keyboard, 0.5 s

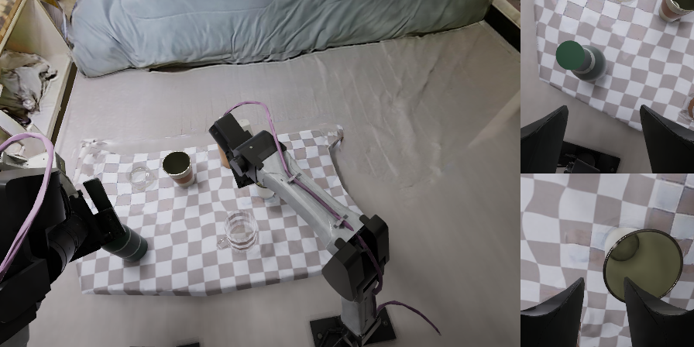R -22 633 344, -5 87 48, 94 -12 31, 37. L -296 456 147, -33 72 62, 89 2 45, 70. Camera 755, 0 87 49, 100 0 0

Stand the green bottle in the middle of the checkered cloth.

R> d91 r35 s61 k1 q2 j4 L> a16 f23 w4 i3 q8 j2 x1
